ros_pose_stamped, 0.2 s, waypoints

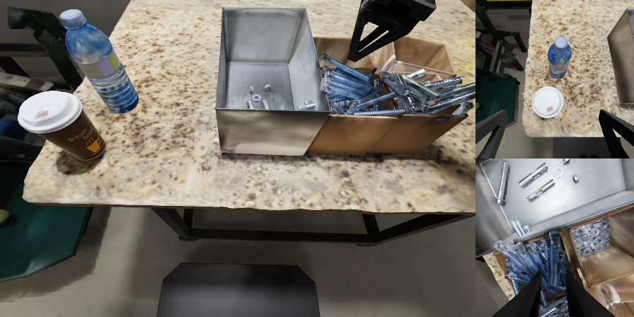R 541 -160 169, 6 16 -98, 94 -35 0, 26. L 421 302 273, 65 0 -76, 1 -100 0, 99. Base. Camera 219 24 358, 52 -1 -85, 2 -100 2
right_pose: {position: {x: 0.5406, y: -0.1597, z: 0.1692}, orientation: {x: -0.818, y: -0.568, z: -0.073, w: 0.049}}
right_gripper: {position: 0.0258}
left_pose: {position: {x: 0.4209, y: 0.3019, z: 0.2727}, orientation: {x: -0.937, y: -0.003, z: -0.348, w: 0.001}}
left_gripper: {position: 0.0994}
base: {forward: 0.0000, left: 0.0000, turn_left: 0.000}

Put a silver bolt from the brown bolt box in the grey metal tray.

right_pose: {position: {x: 0.5430, y: -0.1587, z: 0.1687}, orientation: {x: -0.818, y: -0.566, z: -0.088, w: 0.051}}
right_gripper: {position: 0.0205}
left_pose: {position: {x: 0.4209, y: 0.3018, z: 0.2720}, orientation: {x: -0.937, y: -0.003, z: -0.348, w: 0.001}}
